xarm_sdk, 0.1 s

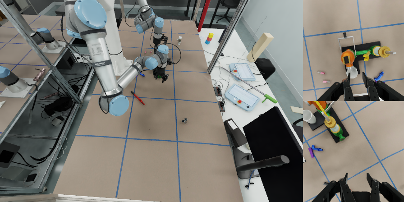R 443 -323 171, 0 0 -100, 86 -51 0, 66. L 392 62 180, -6 4 -100, -13 -99 -3, 42. Camera 402 -1118 1009, -2 56 -83, 100 6 1
right.set_servo_cartesian([442.8, -322.6, 171.2, -179.8, 0.1, 59.0])
right.set_gripper_position(640)
left.set_servo_cartesian([391.5, 62.2, 180.4, -178.0, 3.8, -7.2])
left.set_gripper_position(404)

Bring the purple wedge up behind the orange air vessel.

right.set_servo_cartesian([442.9, -322.8, 171.2, -179.8, 0.1, 59.1])
right.set_gripper_position(636)
left.set_servo_cartesian([378.6, 55.8, 179.6, -177.9, 4.5, -9.2])
left.set_gripper_position(406)
